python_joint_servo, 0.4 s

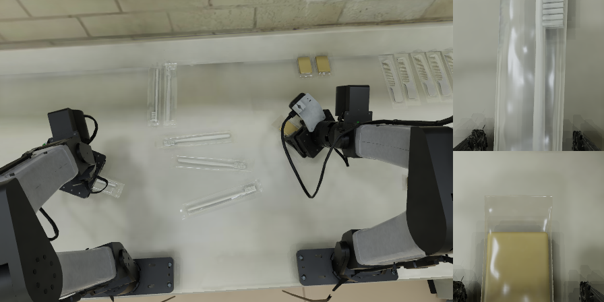R joints -3 92 31 1 -26 -38, 318 -173 15, 47 41 -78, 66 -75 1, 62. L joints 15 83 32 -24 -21 -52, 227 352 16, 14 39 -91, 94 -35 0, 47. Camera -12 7 702, 39 0 -92, -5 -100 -2
right.servo_j([-0.048, 1.606, 0.549, 0.010, -0.458, -0.659])
right.gripper.move(0.062)
left.servo_j([0.267, 1.455, 0.564, -0.417, -0.360, -0.909])
left.gripper.move(0.047)

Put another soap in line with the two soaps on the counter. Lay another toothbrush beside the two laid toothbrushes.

right.servo_j([-0.048, 1.607, 0.549, 0.011, -0.457, -0.658])
right.gripper.move(0.021)
left.gripper.move(0.004)
